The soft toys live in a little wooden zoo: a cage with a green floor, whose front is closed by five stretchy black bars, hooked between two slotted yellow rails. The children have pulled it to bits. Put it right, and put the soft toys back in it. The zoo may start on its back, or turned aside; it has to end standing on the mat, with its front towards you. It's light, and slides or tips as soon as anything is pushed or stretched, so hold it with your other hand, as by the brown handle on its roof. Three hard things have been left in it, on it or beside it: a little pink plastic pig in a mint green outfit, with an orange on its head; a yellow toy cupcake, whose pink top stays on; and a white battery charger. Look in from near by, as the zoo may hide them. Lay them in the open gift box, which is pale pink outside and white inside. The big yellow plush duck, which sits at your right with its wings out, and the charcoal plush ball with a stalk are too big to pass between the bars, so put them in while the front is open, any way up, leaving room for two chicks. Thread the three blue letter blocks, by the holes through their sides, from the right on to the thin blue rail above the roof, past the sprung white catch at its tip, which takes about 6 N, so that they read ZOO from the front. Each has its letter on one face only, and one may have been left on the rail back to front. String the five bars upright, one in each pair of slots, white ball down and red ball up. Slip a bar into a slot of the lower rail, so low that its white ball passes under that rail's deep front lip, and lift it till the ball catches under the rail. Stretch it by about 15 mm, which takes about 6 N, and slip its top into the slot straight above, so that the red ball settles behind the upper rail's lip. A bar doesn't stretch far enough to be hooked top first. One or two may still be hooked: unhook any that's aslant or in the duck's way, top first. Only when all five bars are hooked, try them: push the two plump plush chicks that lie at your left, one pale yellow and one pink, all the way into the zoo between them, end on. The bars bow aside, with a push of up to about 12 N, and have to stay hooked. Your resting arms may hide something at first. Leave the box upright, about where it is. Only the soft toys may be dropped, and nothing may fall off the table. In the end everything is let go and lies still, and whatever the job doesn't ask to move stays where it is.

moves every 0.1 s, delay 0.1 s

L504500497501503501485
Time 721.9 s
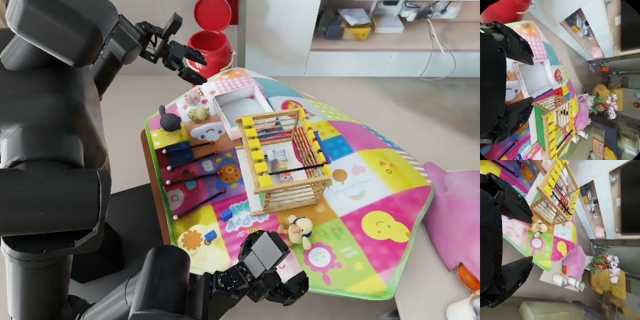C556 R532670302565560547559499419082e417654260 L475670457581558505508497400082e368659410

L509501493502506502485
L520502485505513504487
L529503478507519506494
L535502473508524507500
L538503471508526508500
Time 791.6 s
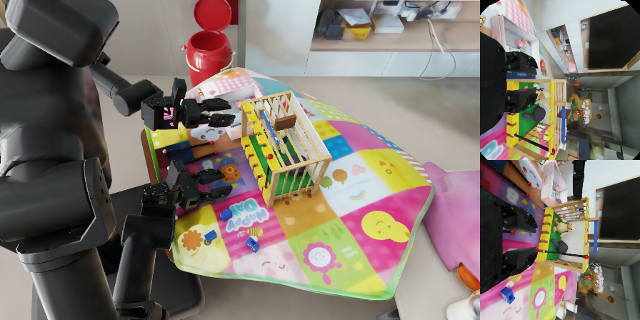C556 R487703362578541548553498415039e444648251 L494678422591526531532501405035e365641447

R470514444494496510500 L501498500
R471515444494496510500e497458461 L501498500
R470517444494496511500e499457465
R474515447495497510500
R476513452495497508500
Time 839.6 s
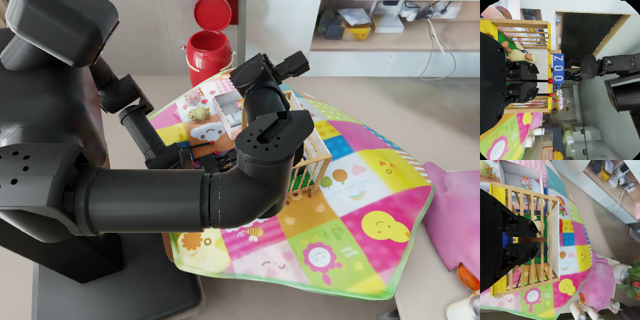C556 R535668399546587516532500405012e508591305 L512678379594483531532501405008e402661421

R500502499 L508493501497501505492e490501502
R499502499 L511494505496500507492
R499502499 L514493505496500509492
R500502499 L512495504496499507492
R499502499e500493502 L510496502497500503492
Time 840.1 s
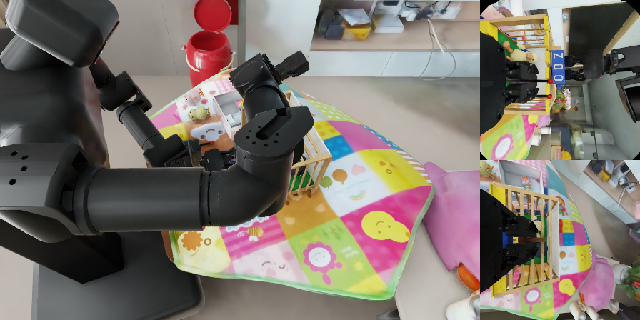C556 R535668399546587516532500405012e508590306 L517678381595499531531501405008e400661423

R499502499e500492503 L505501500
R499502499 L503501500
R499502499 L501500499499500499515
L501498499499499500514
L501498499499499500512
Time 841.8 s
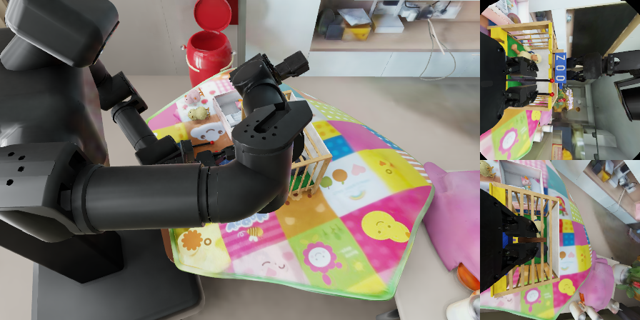C556 R535668399546587516532500405012e508588306 L510679378595500531531500405021e396661423

hold
hold
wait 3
L498503499499501502500
L496507499497501505500
L491516499492503512500
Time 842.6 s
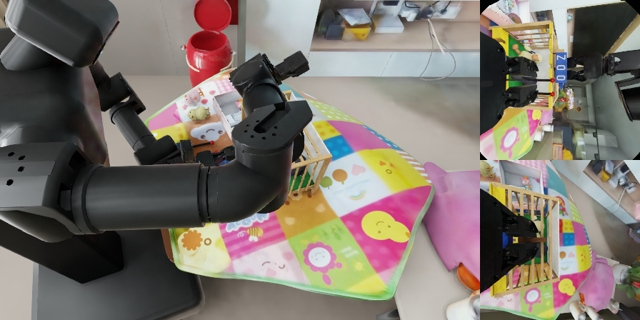C556 R535668399546587516532500405012e508588306 L510680378595504530530499405021e393661424

L487522497489504517500
L483524497487505520500
L482526496485506522500
L482526498486506522500e485494512
L482525498487505522500e488495510
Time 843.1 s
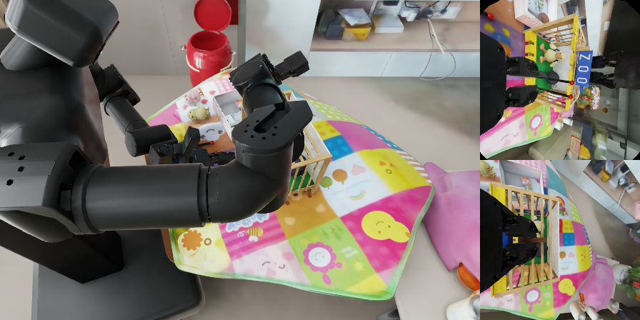C556 R535668399546587516532500405012e508588306 L502694375589544514522485404021e388658430

L480524502489504523500
L481521505491504523500
L481518509493503523500
L480516511495503523500
L478514515499503524500
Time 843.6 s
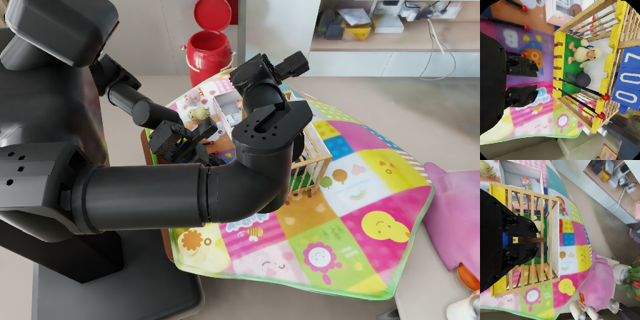C556 R535668399546587516532500405012e508588306 L489706375560580497523479405021e390656435

L478513518501503525500e521500502
L478510519502504525500e526499500
L477509520503503526500
L479509520504503524500
L481509517503503522500
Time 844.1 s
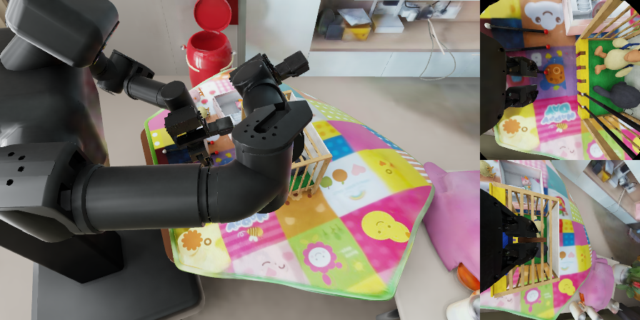C556 R535668399546587516532500405012e508588306 L475713383517599496524492403021e402653439

L486507518504503515500
L493504515504502509500
L495502506502501505500e514488509
L500501505e507493505
L500501503
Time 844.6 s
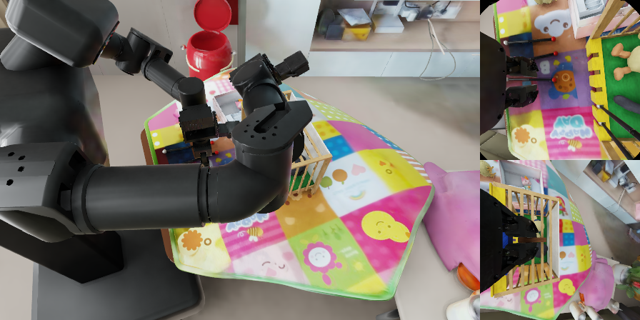C556 R535668399546587516532500405012e508588306 L470715387500600500521500402021e415644449

hold
hold
hold
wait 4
L500507501
L501514501
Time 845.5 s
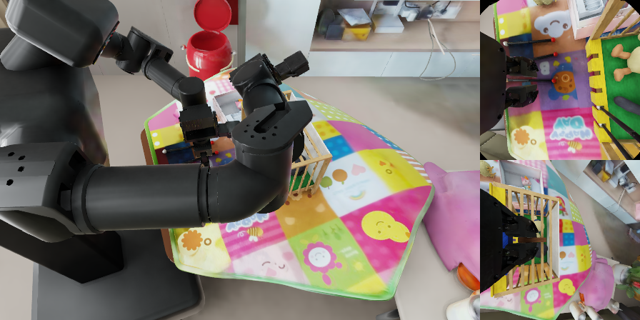C556 R535668399546587516532500405012e508588306 L470716388500600500522500402021e415643449

L500522501
L499526500e507496502
L498522500e508494503
L500516503
L501508501501500500479
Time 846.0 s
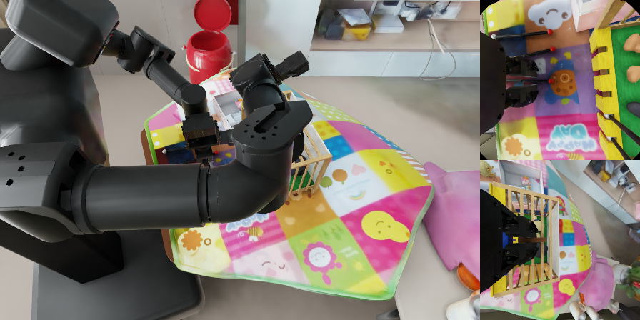C556 R535668399546587516532500405012e508588306 L470726389500600500522500402021e417643449

L500502499500500500479
L500500499500500500486
L500500499500500500493
L500500499500500500493
L500500499500500500493
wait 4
L500493500
L500487500
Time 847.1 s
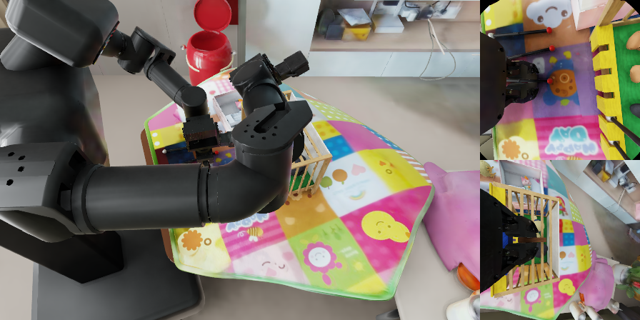C556 R535668399546587516532500405012e508588306 L470726388500600501522501402008e416642449

L505475500501500494492
L510467501503499488492e494488515
L514464499505499478492e487490515
L518464500508500471492
L515465497508500470492
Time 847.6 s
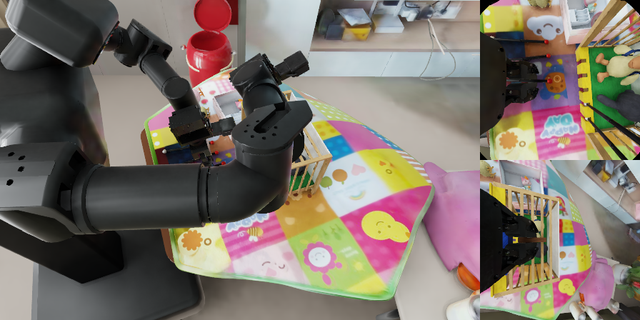C556 R535668399546587516532500405012e508588306 L477710389530595509524502403008e412640453

L514467496507500471492
L509478496505500478492
L506487497504500484492
L506490498504500485492
L507489498504500485492e482510492
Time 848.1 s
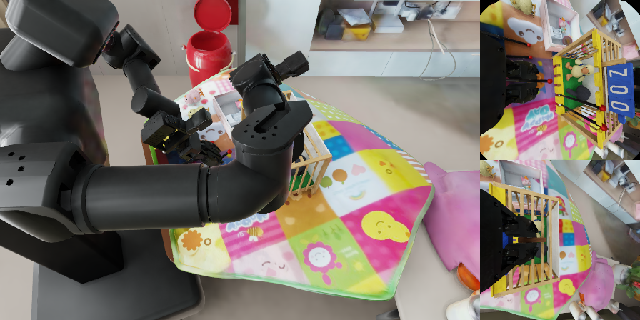C556 R535668399546587516532500405012e508588306 L485698389565573520526503404008e403643452

L506492497504500486492e480512490
L507494497503500486492
L507495498503500485492
L507495499504500485492
L510495498506499480492e480515481
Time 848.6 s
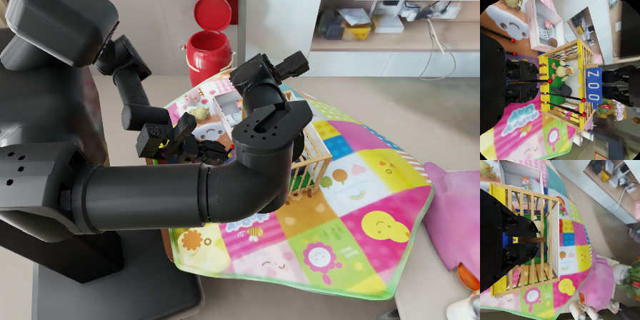C556 R535668399546587516532500405012e508588306 L489693388583551525527502404008e397649446

L515495497507499473492e477520471
L513500497508499471492
L515500499509499471492
L514499498508499475492
L513499498507499478492e504517460
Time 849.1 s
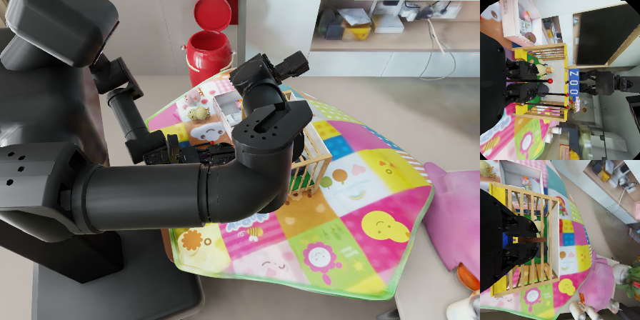C556 R535668399546587516532500405012e508588306 L498690387595499530530501405008e393657433

L510499499504499485492e500513467
L505503502502499492492
L503500501501500496492
L502500501
L501498501
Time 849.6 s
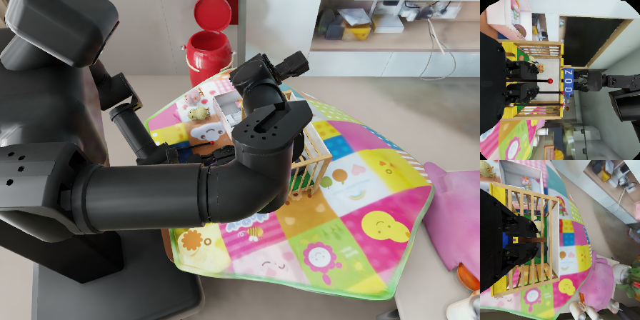C556 R535668399546587516532500405012e508588306 L500690387594483530531500405008e395661423

L501498501
hold
hold
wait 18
L503502500
L507504501500499500492
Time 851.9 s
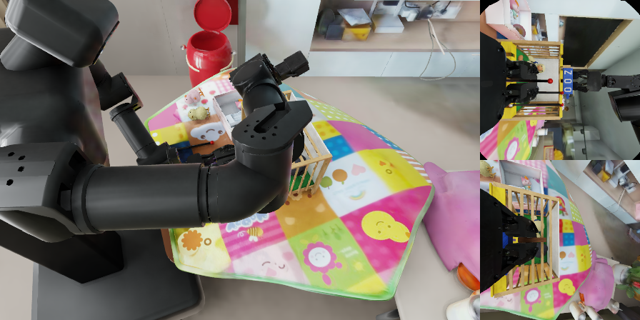C556 R535668399546587516532500405012e508588306 L501690387594483530531500405008e395661423

L511505501
L513504502e502503488
L514502503e501503490
L513502506
L513501504
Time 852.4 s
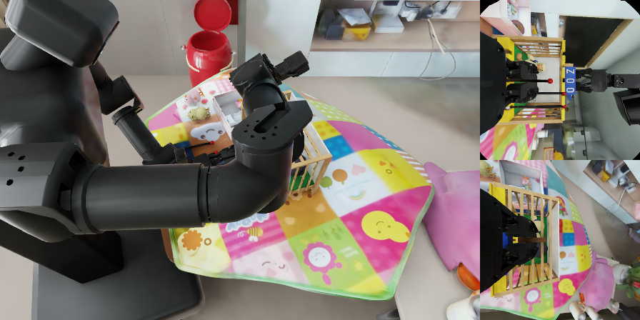C556 R535668399546587516532500405012e508588306 L507691389593482531531500405008e397662420

L513500504
L507495502
L501489500
L498481498
L497477499
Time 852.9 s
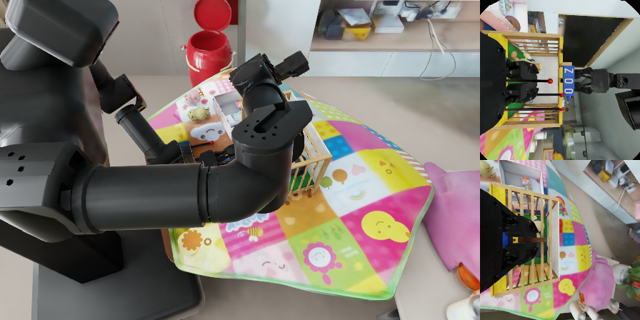C556 R535668399546587516532500405012e508588306 L510686390593482531531500405008e398661422

L497478500
L497481500e489499504
L497486499e490500501
L498485499
L504489500499500502492
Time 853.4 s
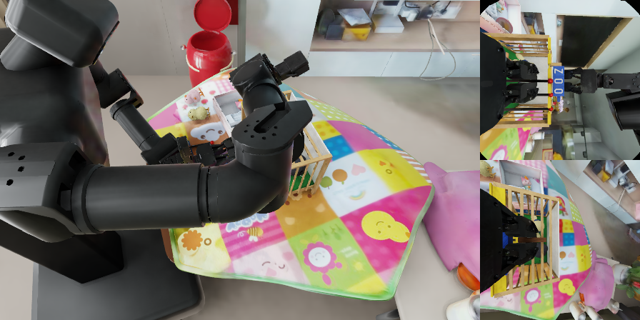C556 R535668399546587516532500405012e508588306 L509678390593483531532501405008e393660426

L508493501498500504492
L512494502497500507492
L515494504496500509492
L513494503496500506492
L510498502497500504492
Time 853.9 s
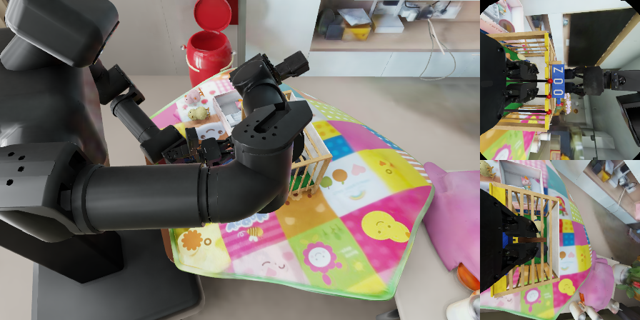C556 R535668399546587516532500405012e508588306 L514678392595498533533501405008e393659428

L505502500
L503502500
L502501499500501498515
L501500499500501499514
L501500499500500500512
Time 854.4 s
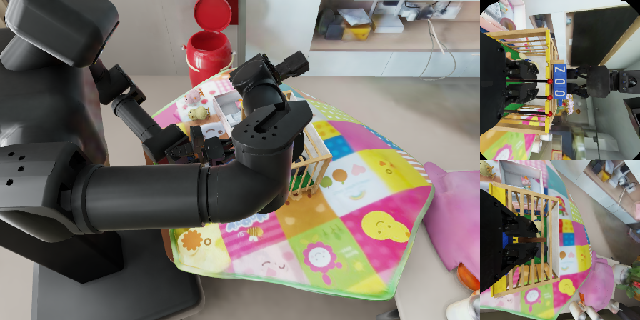C556 R535668399546587516532500405012e508588306 L515679392595499532532500405016e394659428

L500501499500500500505
hold
hold
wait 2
L492501496
L483500494
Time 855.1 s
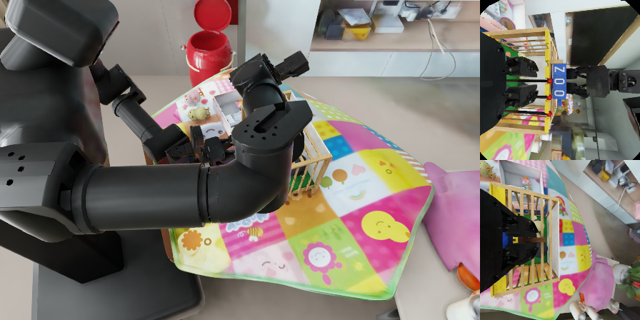C556 R535668399546587516532500405012e508588306 L515679392595499532532500405020e393659428

L478502492
L478502492e481500497
L487502495e486501496
L495502498
hold
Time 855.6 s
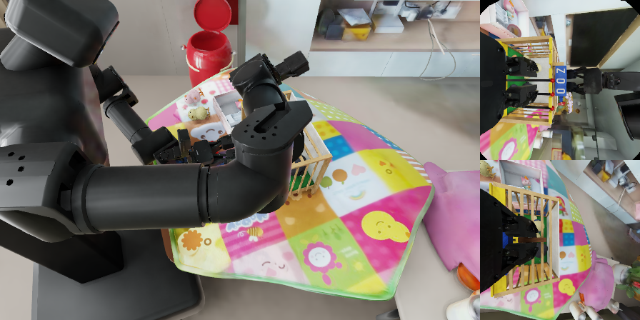C556 R535668399546587516532500405012e508588306 L507679389595499532532500405020e388659428

hold
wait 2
L497503501499500503500
L495505503498500506500
L489511507495500512500
L484515509493499517500
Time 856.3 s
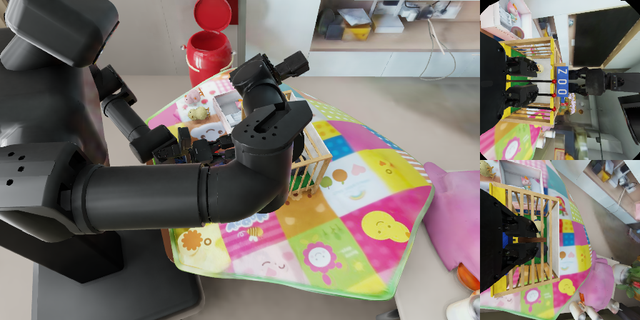C556 R535668399546587516532500405012e508588306 L505682390594510532532500405020e385658430

L479517511492499521500
L477519513491499524500
L477519514491499524500e487492511
L477517514491499523500e490494507
L476518515491498524500
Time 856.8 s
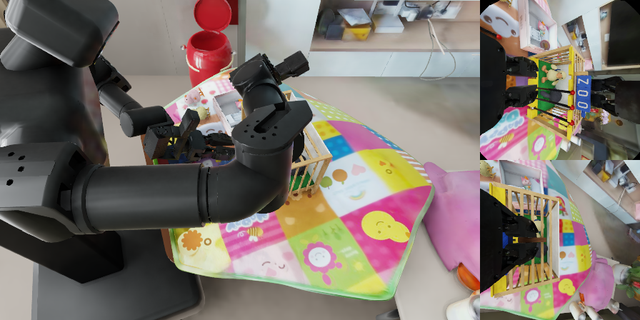C556 R535668399546587516532500405012e508588306 L493693395580553528534498406020e381654436

L478517515492498524500
L480516515492499523500
L480516516492499522500e508500503
L480517517492498523500e511501501
L479519516491498524500
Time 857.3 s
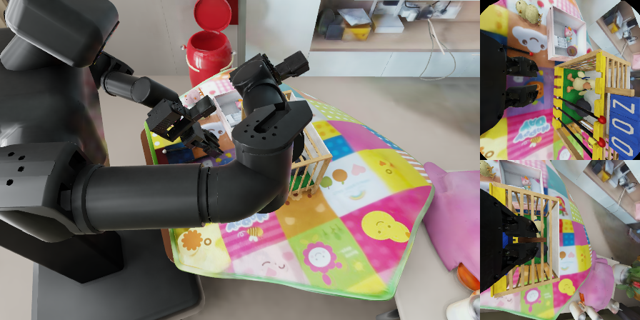C556 R535668399546587516532500405012e508588306 L479704401547587517536499407020e384652441

L481518516491498523500
L480518516492498523500
L481517515493499522500
L483515516495499520500e530473533
L489510512497499514500
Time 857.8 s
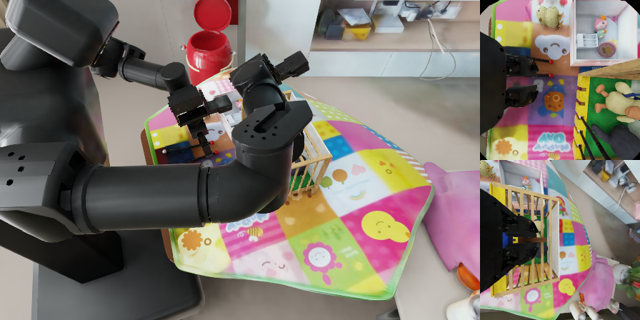C556 R535668399546587516532500405012e508588306 L468713407507600502538499408020e394647449

L494507508498500508500
L497503504499500504500
L499501503e504493507
Le502494506
hold
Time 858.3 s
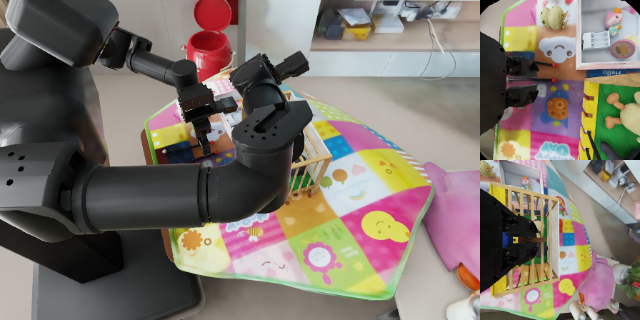C556 R535668399546587516532500405012e508588306 L467715409500600500539500408020e399643453

hold
hold
L500507501
L500514501
L499523502500501500500
L499528501e506496503
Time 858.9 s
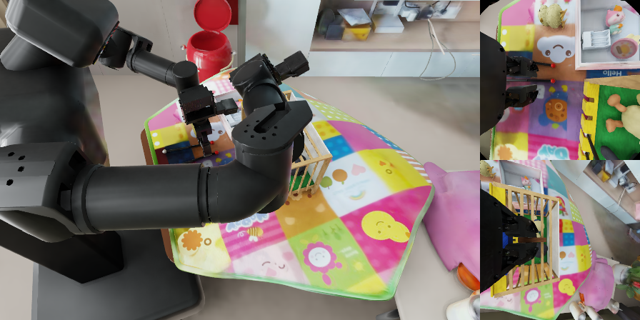C556 R535668399546587516532500405012e508588306 L467720409501600500538500408020e400643454

L498524501e508494505
L499516504
L500508502501500500479
L500503501500500500479
L500501499500500500486
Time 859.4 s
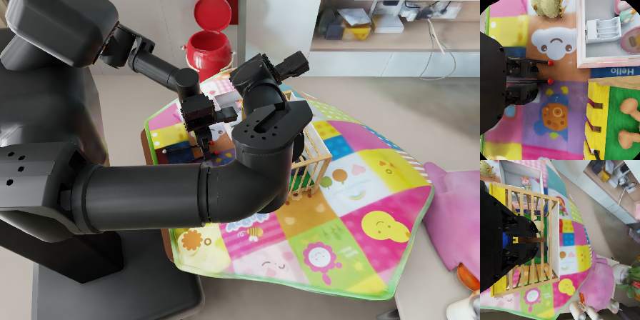C556 R535668399546587516532500405012e508588306 L467727409501600500538500407008e401642454

L500501500500500500492
L500501501500500500492
L499501501500500501492
hold
hold
hold
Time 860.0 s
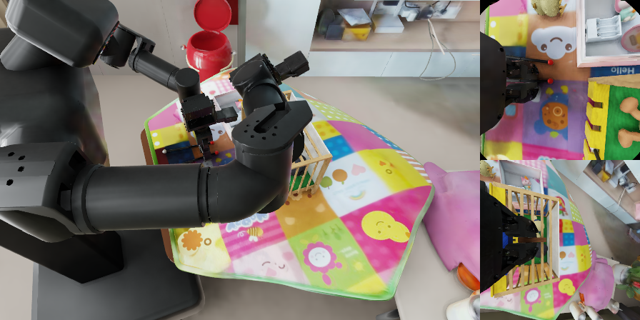C556 R535668399546587516532500405012e508588306 L467727409500600500538499407008e401642454

hold
L499494501
L500488501
L505475498502500494492
L510466498504500488492
L514464494507501479492e481488512
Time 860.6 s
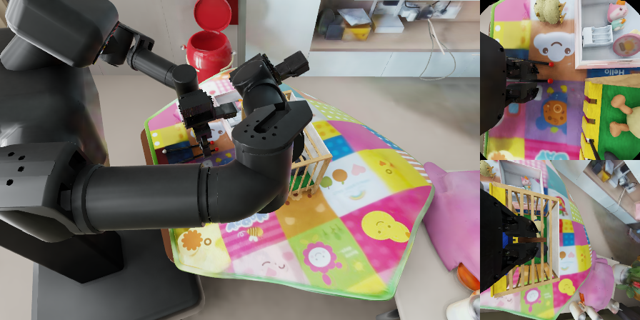C556 R535668399546587516532500405012e508588306 L469718409508600503538500407008e399640456

L518465493510501472492e477491509
L511472490508502477492
L506481491505501484492
L507484494505501486492
L507484493505501486492
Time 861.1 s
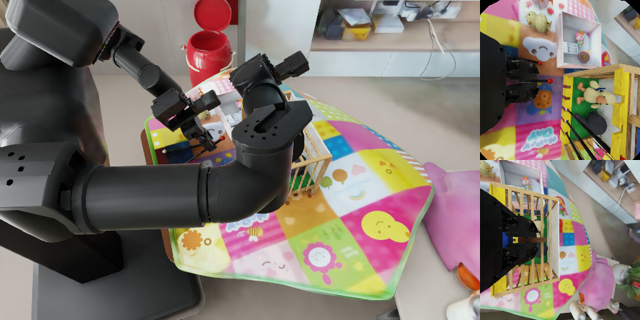C556 R535668399546587516532500405012e508588306 L477704407545588518537500407008e390638458

L507487493504501485492
L507489493504501485492
L506490494505501486492
L507489493505501486492
L508490493504501486492
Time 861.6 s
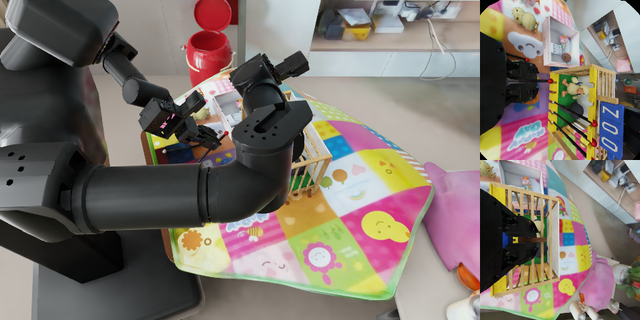C556 R535668399546587516532500405012e508588306 L482697405567569525536499407008e384641455

L507493493504501486492e484511485
L507495494505500486492e483512483
L506496495505500486492
L512495493507501479492
L515495491510501473492
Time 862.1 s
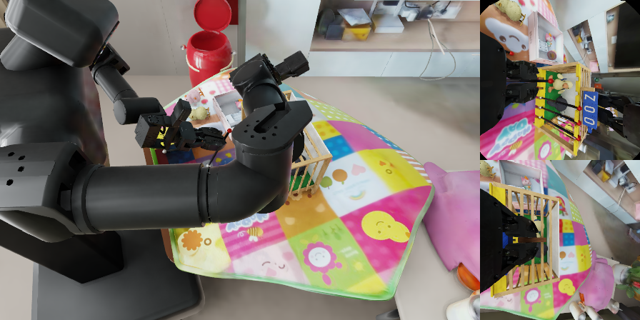C556 R535668399546587516532500405012e508588306 L488692403586541531534498406008e379647446

L514499489511501472492
L515499489510501472492
L514499491509501476492e510523460
L514499492509501479492e515520462
L510499498506500485492
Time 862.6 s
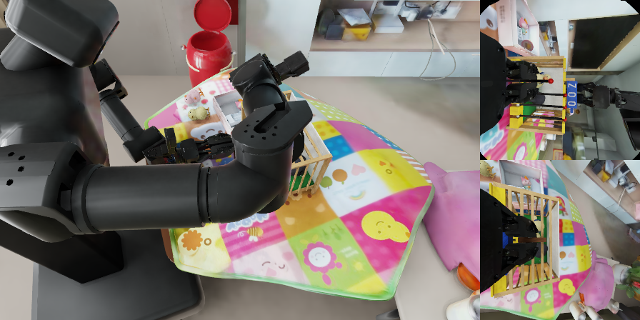C556 R535668399546587516532500405012e508588306 L496690398594491532532499405008e382657431

L507500500504500491492
L504498501502500495492
L502499500
L501498501
L501498501
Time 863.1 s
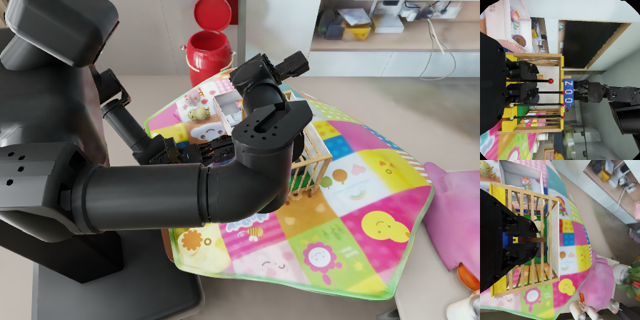C556 R535668399546587516532500405012e508588306 L497690398593482531532500405008e386660425

L501498501
L501498501
L501498501
L501498501
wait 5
L503502500
L506504501
L510505502
L512504503
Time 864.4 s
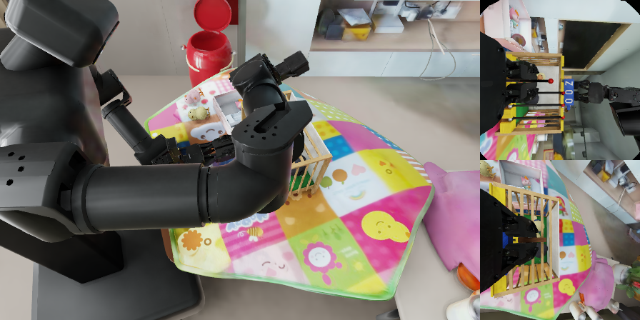C556 R535668399546587516532500405012e508588306 L499691399593482531532500405008e388660425

L514501504
L515500505
L514500505
L512501504
L506495501
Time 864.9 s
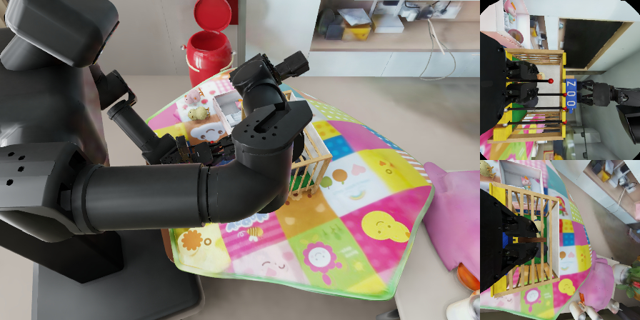C556 R535668399546587516532500405012e508588306 L506691401593482531532500405008e391661425

L501488500
L498481500
L497478500e485496508
L497479500e485497506
L496482500
